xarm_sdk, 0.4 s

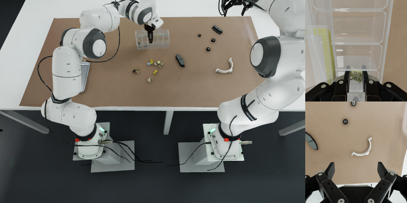R 520 -410 337, -6 -6 -100, -3 -100 6, 87. L 631 41 50, 0 0 -100, -100 -8 0, 22. Camera -302 3 987, 43 2 -90, 1 -100 -2
right.set_servo_cartesian([519.8, -409.7, 337.0, 176.5, 3.6, -2.1])
right.set_gripper_position(844)
left.set_servo_cartesian([630.6, 40.7, 50.1, -179.9, -0.3, -85.7])
left.set_gripper_position(215)

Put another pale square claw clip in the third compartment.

right.set_servo_cartesian([519.8, -409.7, 337.1, 176.5, 3.6, -2.1])
right.set_gripper_position(850)
left.set_servo_cartesian([626.9, 43.7, 51.0, -179.9, 0.2, -85.3])
left.set_gripper_position(344)
